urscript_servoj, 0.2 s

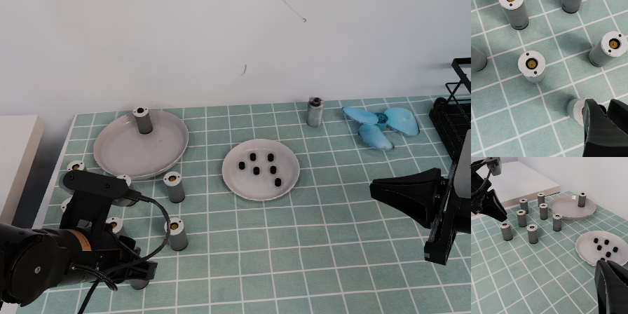R joints 4 82 -30 -78 -54 45, 297 -121 193, 50 81 -32, 85 -53 -1, 0. L joints -17 76 -34 0 19 0, 285 205 87, 49 -16 -86, -32 -95 0, 11. Camera 18 36 566, 67 3 -74, -1 -100 -5
servoj([0.0699, 1.4269, -0.5262, -1.3619, -0.9503, 0.7864]) # right
rq_move(255) # right
servoj([-0.2936, 1.3330, -0.5869, -0.0002, 0.3262, -0.0083]) # left
rq_move(227) # left

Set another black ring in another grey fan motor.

servoj([-0.2800, 1.3643, -0.5743, -0.0258, 0.3026, 0.0204]) # left
rq_move(241) # left
